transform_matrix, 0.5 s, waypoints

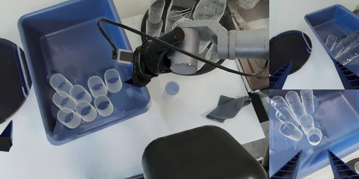R 413 8 174, 19 57 -80, 95 -32 0, 64. L 339 422 268, 77 -29 -58, -36 -93 -2, 103. Camera 130 58 1013, 25 -7 -97, -26 -97 0
right matrix: 0.255 0.947 0.195 0.413 0.756 -0.321 0.571 0.008 0.603 0.002 -0.798 0.174; gripper: 0.064
left matrix: 0.531 -0.364 0.765 0.339 -0.226 -0.931 -0.286 0.422 0.817 -0.021 -0.577 0.268; gripper: 0.103

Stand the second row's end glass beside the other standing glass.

right matrix: 0.254 0.948 0.193 0.430 0.755 -0.319 0.573 0.058 0.605 0.000 -0.796 0.106
